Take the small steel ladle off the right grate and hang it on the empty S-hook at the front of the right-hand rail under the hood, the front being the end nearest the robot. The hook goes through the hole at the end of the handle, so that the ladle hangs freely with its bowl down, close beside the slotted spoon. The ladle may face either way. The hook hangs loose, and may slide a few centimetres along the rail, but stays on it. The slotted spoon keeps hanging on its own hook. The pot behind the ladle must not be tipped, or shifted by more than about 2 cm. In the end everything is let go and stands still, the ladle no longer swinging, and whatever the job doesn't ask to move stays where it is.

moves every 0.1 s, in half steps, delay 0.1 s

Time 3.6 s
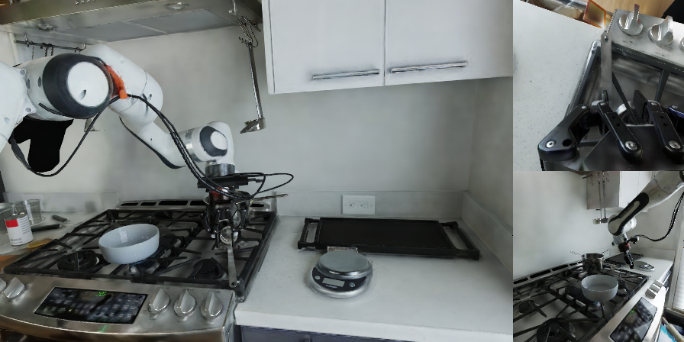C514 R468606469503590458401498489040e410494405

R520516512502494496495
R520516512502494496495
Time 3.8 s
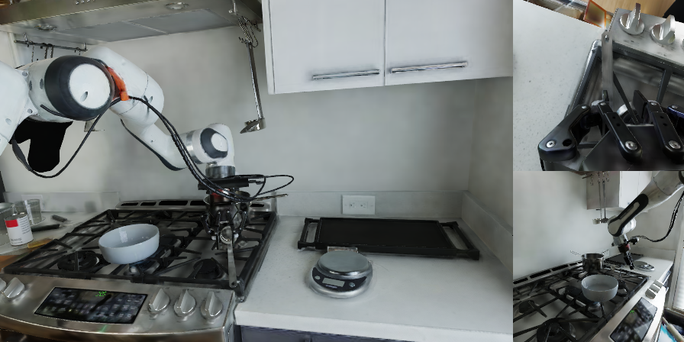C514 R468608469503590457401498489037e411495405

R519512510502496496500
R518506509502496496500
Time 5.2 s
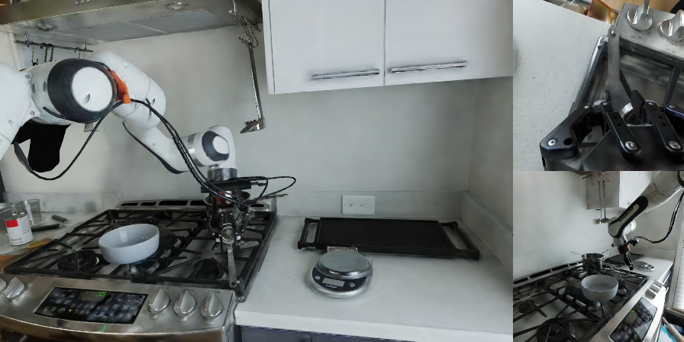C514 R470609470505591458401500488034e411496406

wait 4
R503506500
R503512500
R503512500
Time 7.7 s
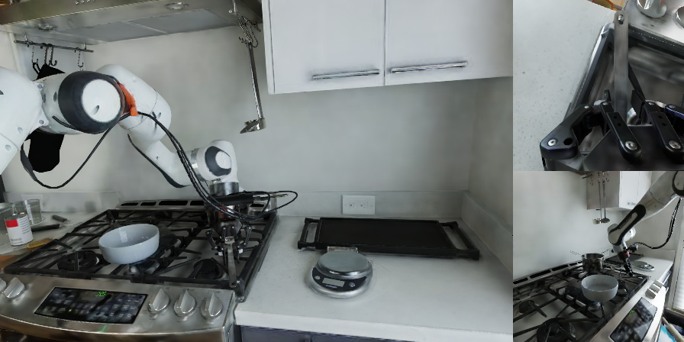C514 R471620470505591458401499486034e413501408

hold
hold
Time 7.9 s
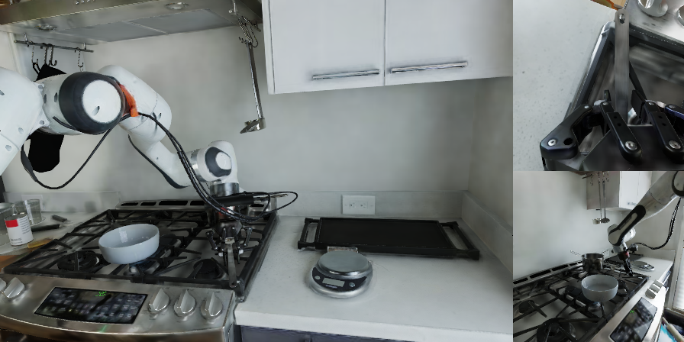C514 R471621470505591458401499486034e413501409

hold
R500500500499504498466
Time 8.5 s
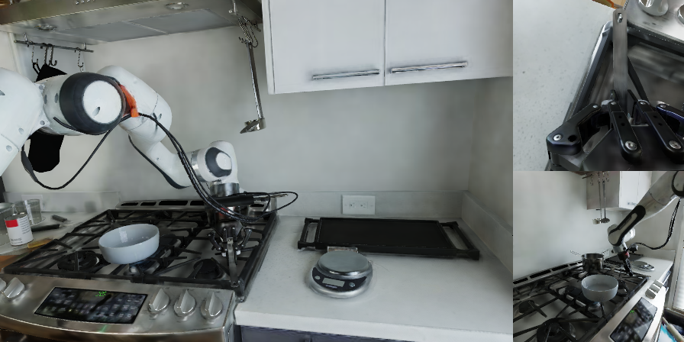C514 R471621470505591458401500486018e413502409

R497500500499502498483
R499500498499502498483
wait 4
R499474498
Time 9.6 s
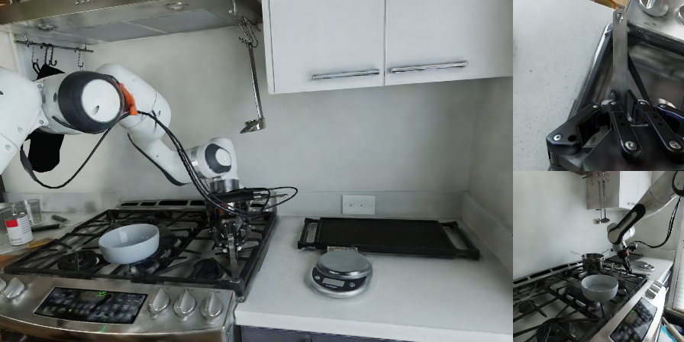C514 R473617472508591459401502486017e412500408

R477364498484474484490
R474364500481468480490
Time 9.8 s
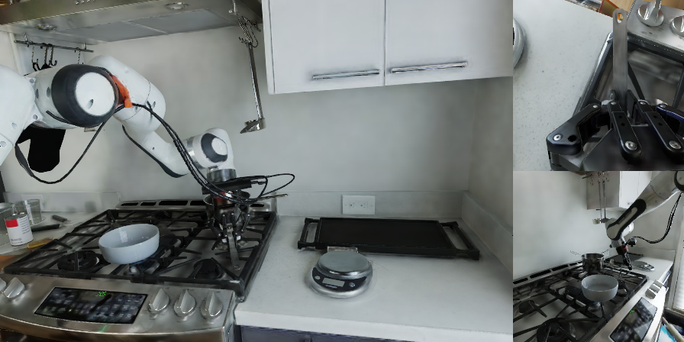C514 R473608473513589457402506482017e410497407

R473366499478462477490
R475370495477460475490
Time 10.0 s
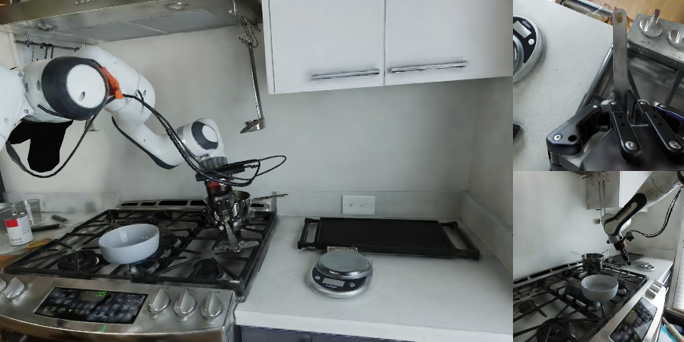C514 R472599475523586455404512474017e406494407

R475374489475460476490
R476374486475460476490
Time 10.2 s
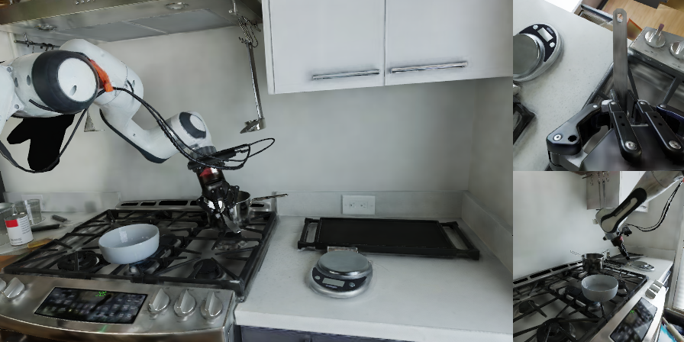C514 R470590478535582454409518464017e401491407

R479374484475458476490
R479374484474458475490
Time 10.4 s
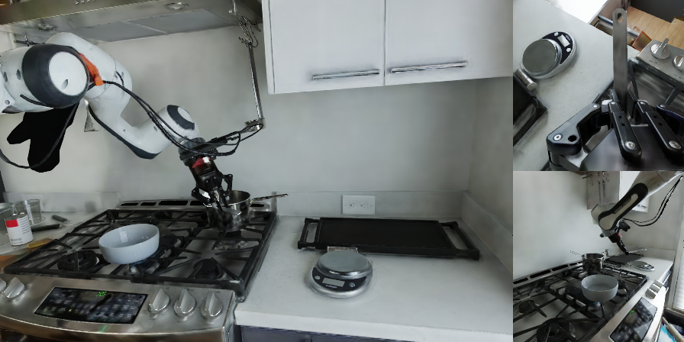C514 R469581479546576454415523453017e397489406

R478374482474458475490
R476376481474460475490
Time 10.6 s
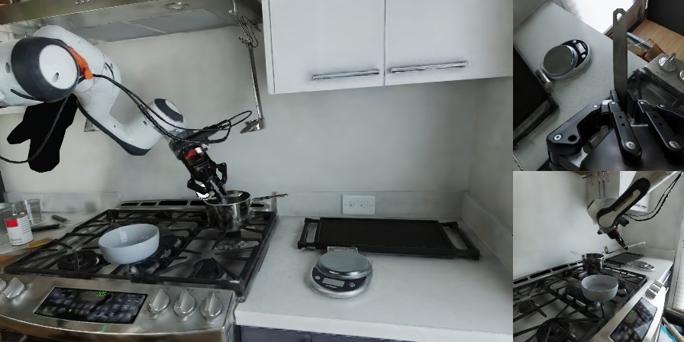C514 R469572481556570456422527443017e394486404

R476376481474460475490
R478376479472460476490
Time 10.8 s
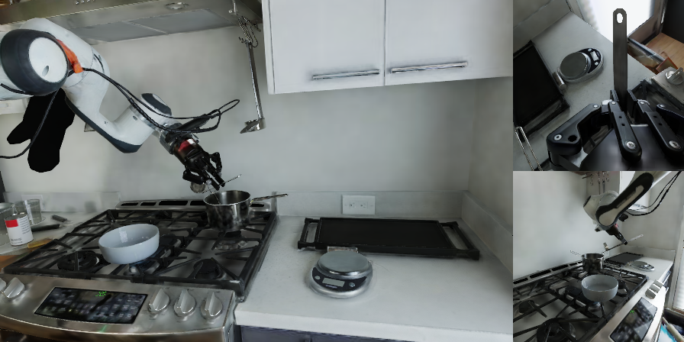C514 R467564483566563459431530434017e391483402

R479378481472460476490
R479378481472460476490
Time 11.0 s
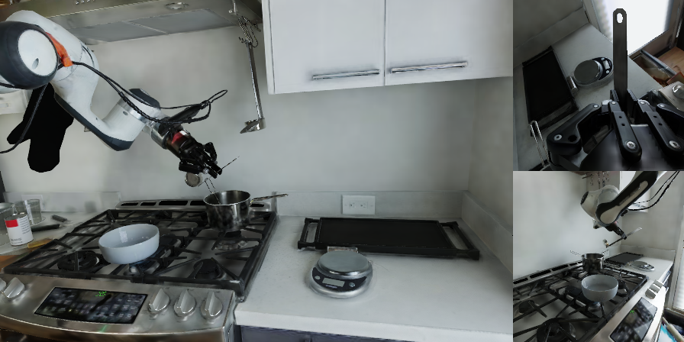C514 R466555484575555463441531426017e388480399

R479378481473460473490
R478378479473460473490
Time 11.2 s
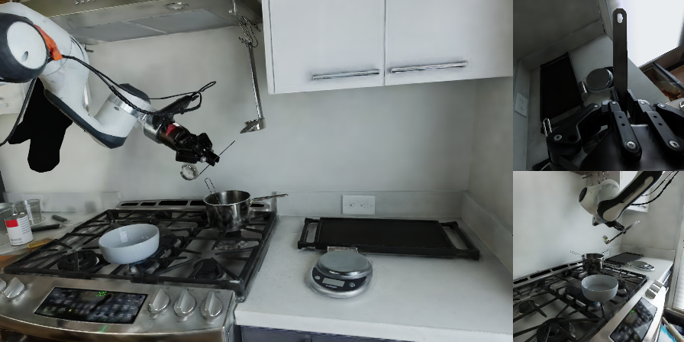C514 R465546486583547469451531418017e385477396

R478380479473460473490
R476382481473460473490
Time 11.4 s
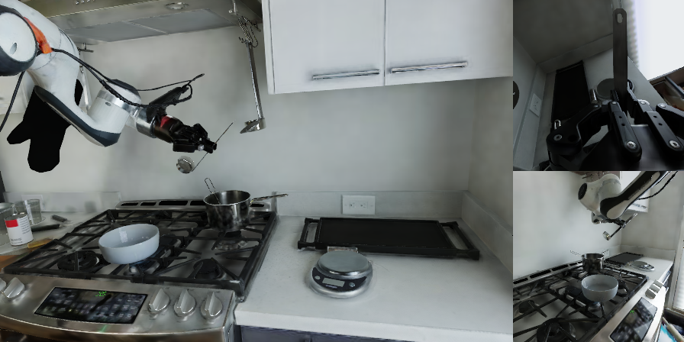C514 R464537488589538475463531412017e383474392

R476384484473458473490
R476386486474458475490
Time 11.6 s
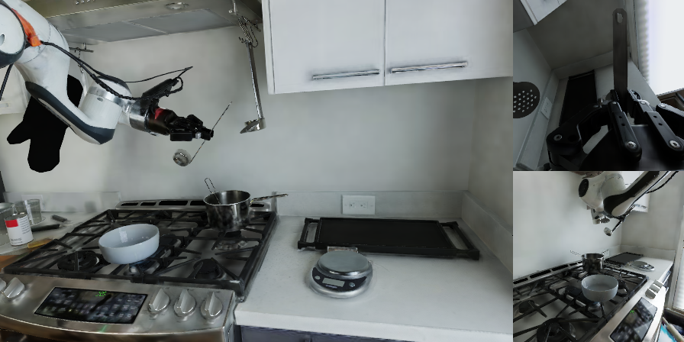C514 R463528488594529482474528408017e382472388

R475390489474456475490
R477390491474456475490
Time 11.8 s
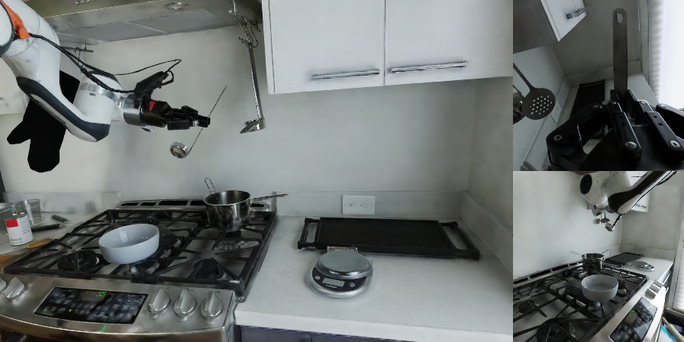C514 R462519490597521490485525404017e381469383

R477390491474456475490
R475392492474456475490
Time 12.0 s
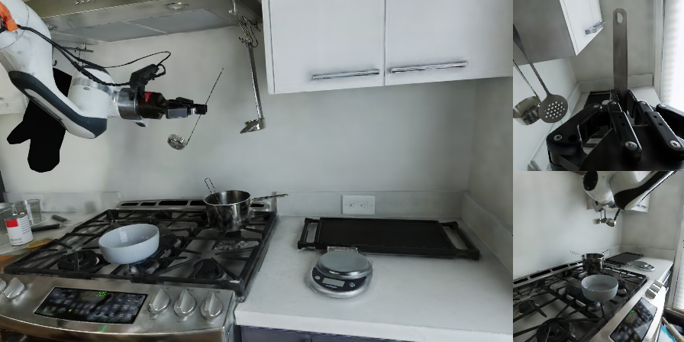C514 R461510491599513500497520402017e380467378

R474394490473458473490
R477404488475462476490
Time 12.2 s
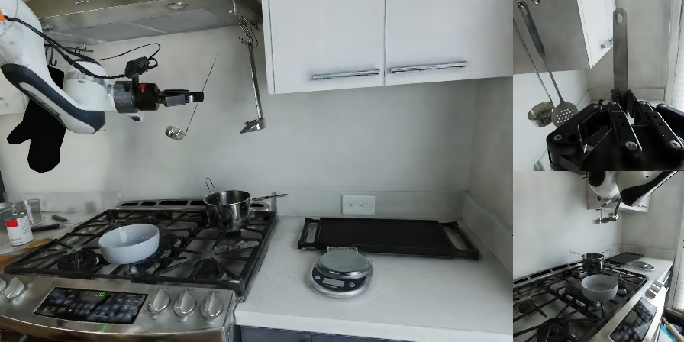C514 R459501493599505510509515402017e380465372

R483416486476466478490
R489438481479474484490
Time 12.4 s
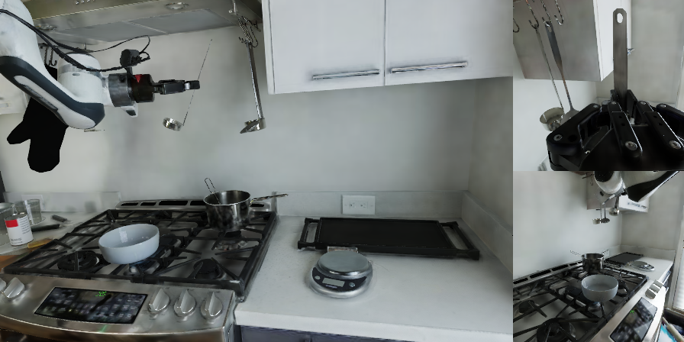C514 R458493495598499519519510402017e379463367

R493458479483480488490
R495480478486488493490
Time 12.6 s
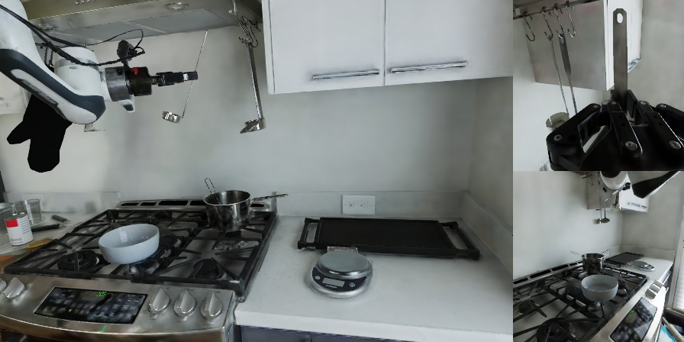C514 R457487495596495526526505404017e379462363

R496494480490492498490
R497502481492496499490
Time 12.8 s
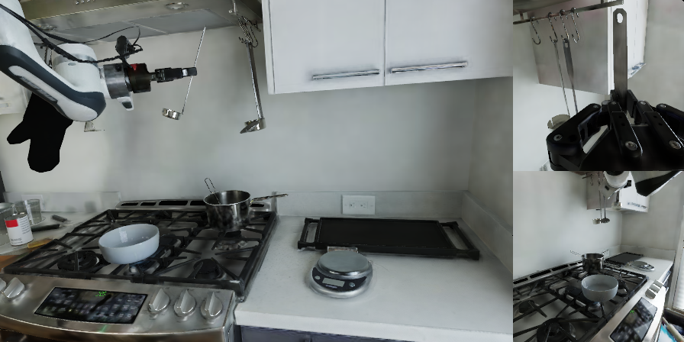C514 R456485495596494529529503404017e379462361

R500502482492496499490
R500502482494498499490
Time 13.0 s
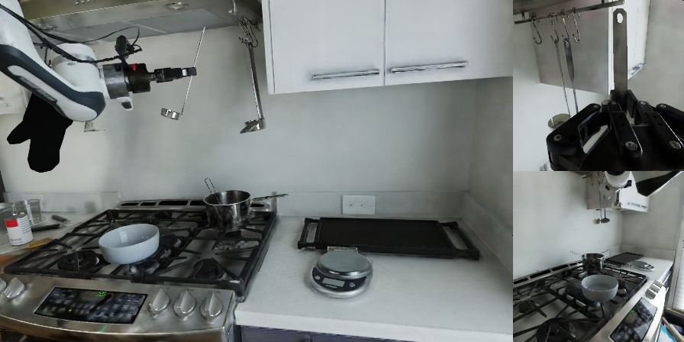C514 R456486495595494529529503404017e379462360

R500500482494498499490
R502500480494498499490
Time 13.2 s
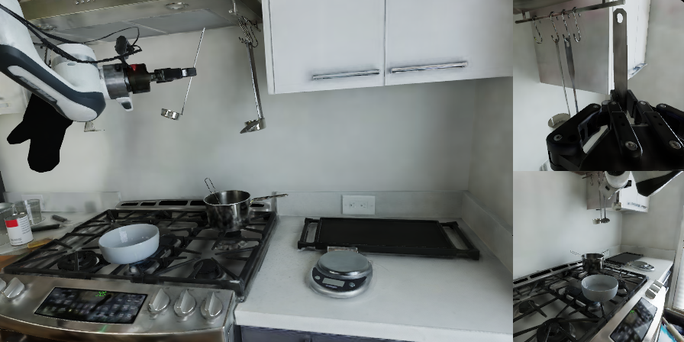C514 R456486495595494529530502404017e379462360

R502500480494498499490
R513504510495498497490
R525506536496500495490
R524508535
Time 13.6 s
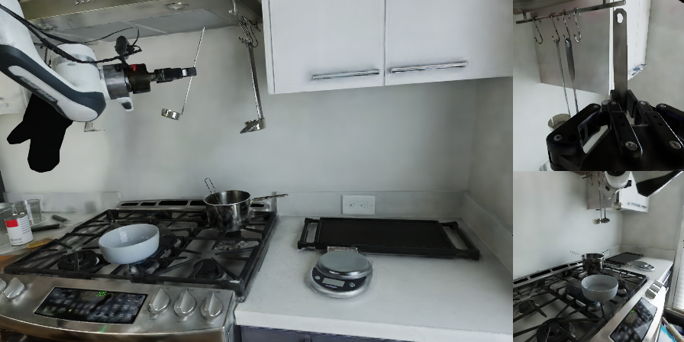C514 R456486495595493530530502405017e379462361

R534510557498502494490
R540510573501502492490
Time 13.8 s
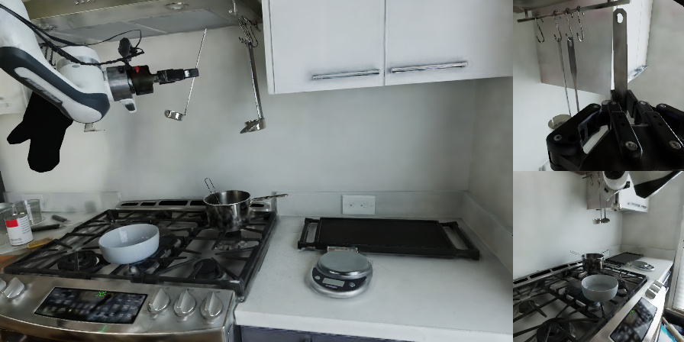C514 R458487498595492530530500404017e380462364

R540508576502502493490
R543510584504504492490
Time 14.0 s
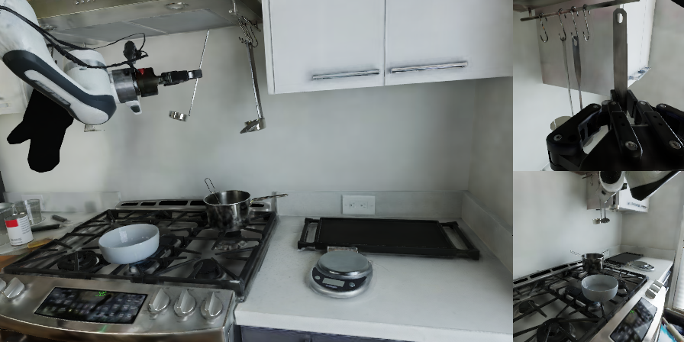C514 R459487502595490530530499404017e380464369

R546510589504504492490
R544506581504504492490
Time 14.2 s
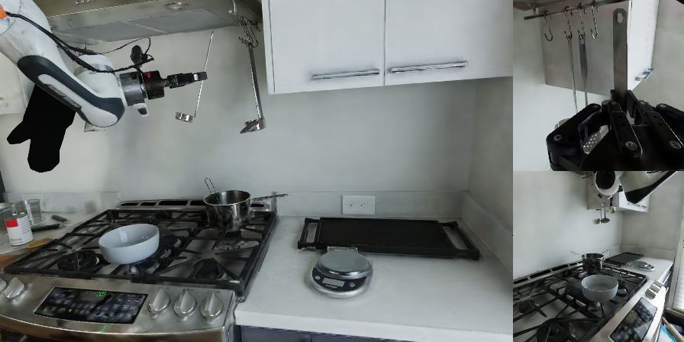C514 R462489508595489529529499404017e381466375

R547504575504504492490
R546500565504504492490
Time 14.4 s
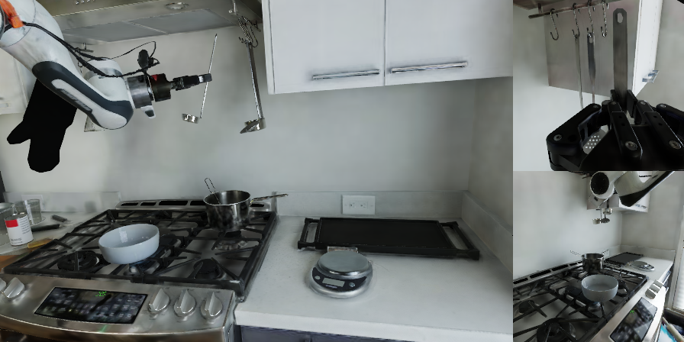C514 R464490514595487529529499404017e383468381

R543498555505504493490
R535496539505504496490
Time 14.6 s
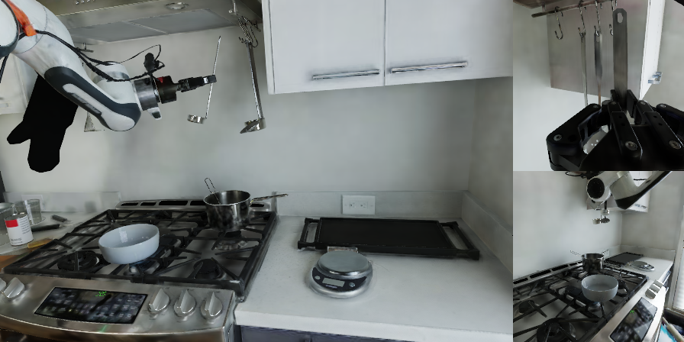C514 R467491519595485529529499404017e384471386

R535494526
R534490516
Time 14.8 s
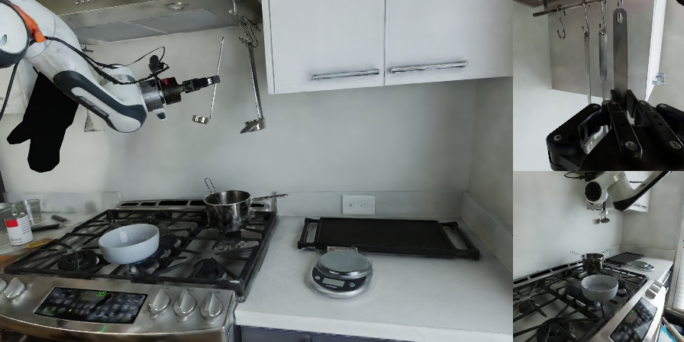C514 R469491522595483528528499404018e385473390

R535490510
R530490509
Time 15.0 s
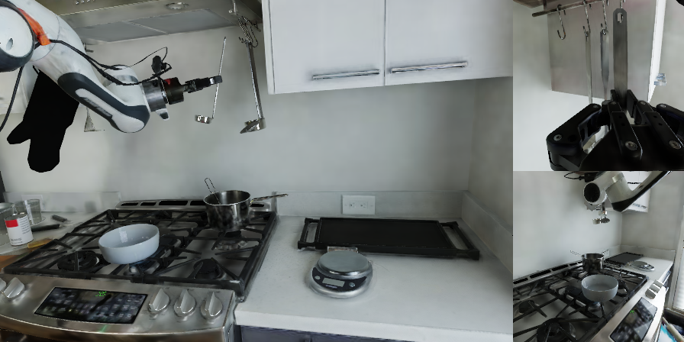C514 R471491523595483527527500404018e385474391

R529494507
R526494507
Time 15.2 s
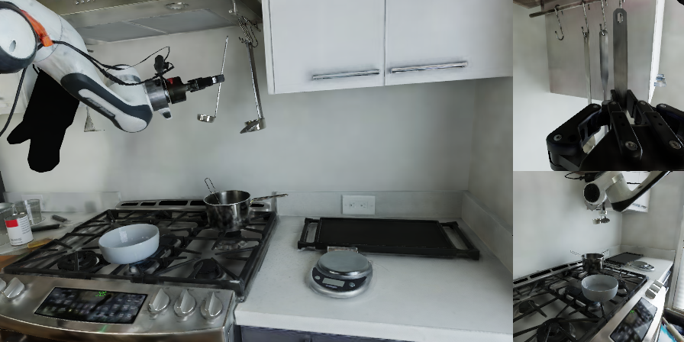C514 R472490523595482526527500404018e386474392

R525496505
R522496505
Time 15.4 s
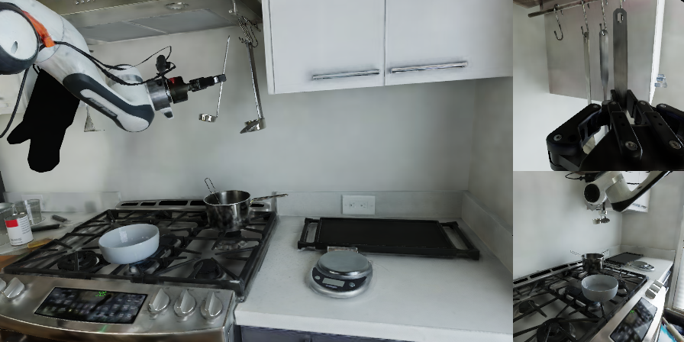C514 R473490524595482526527500404018e386475393

R519496505
R518496503
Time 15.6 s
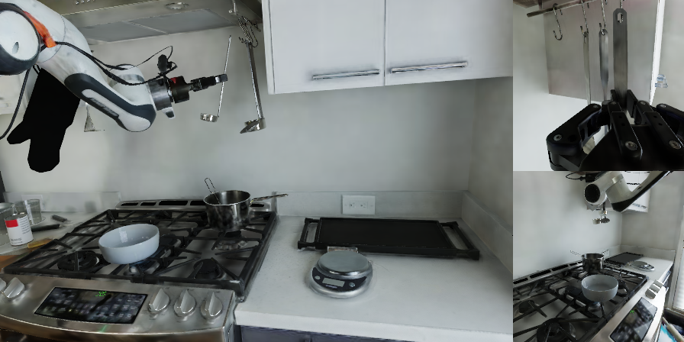C514 R474490524595482526527500404018e386475393

R517496504
R515496503
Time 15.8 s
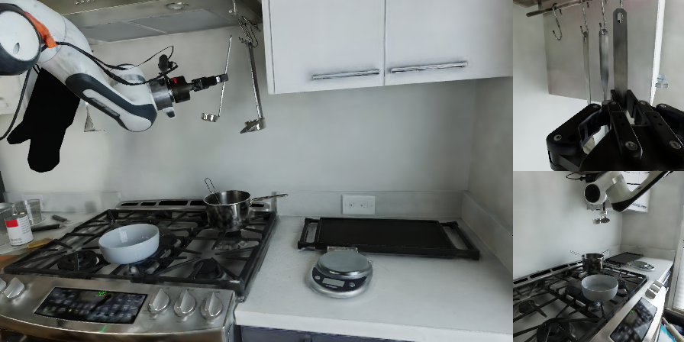C514 R475490524595482526527500404018e386475393

R515496503
R513496503
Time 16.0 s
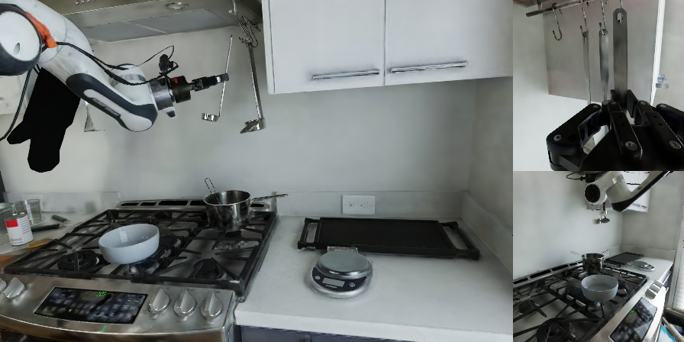C514 R475490524595482526527501404018e387475393

R513498503
R511498501
R511498501
R511496501
R511496501
R511496501
R511498501
R511498501
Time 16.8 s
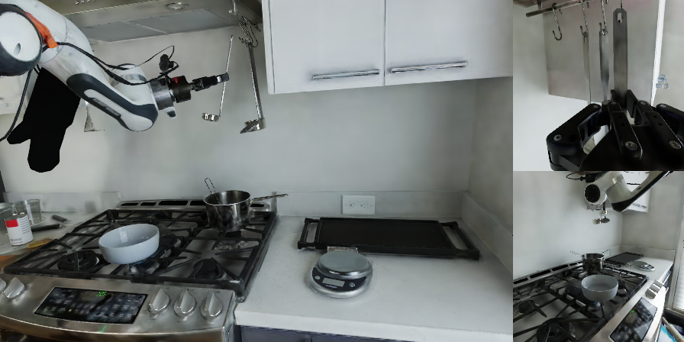C514 R475490524595482526527501404018e387475394

R510498500
R508498501
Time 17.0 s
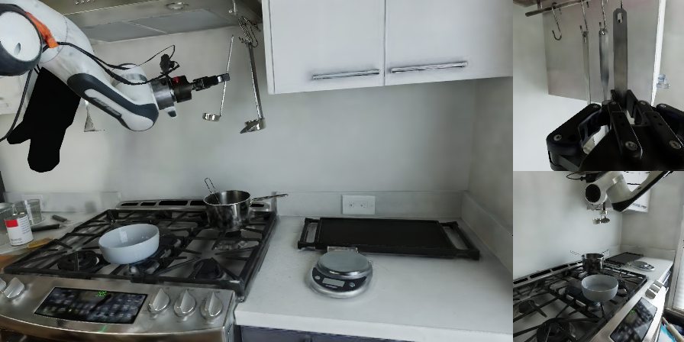C514 R476490524595482526527501404018e387475393

R506498501
R506498501
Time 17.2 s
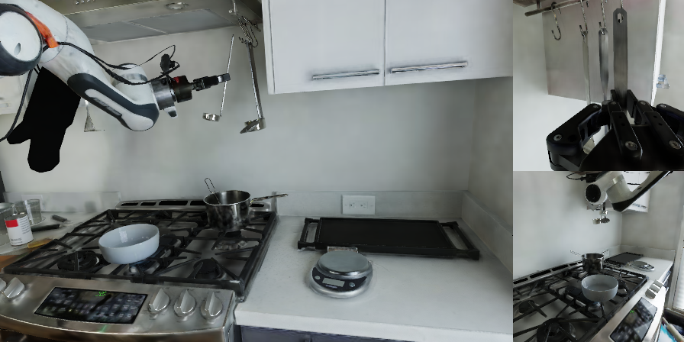C514 R476490524595483526527501404018e387475393

R506498501
R506498501
R506498501
R504498502
hold
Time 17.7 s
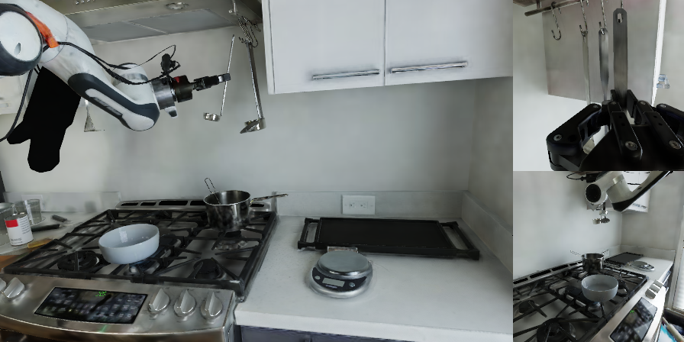C514 R477490524595483527527501404018e387475393

hold
hold
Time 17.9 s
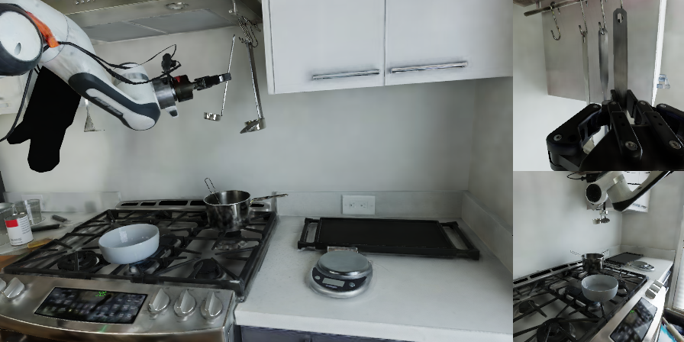C514 R477489524595483527527501404018e387475393

hold
R504500502
R510500502
R514498501
R515498503
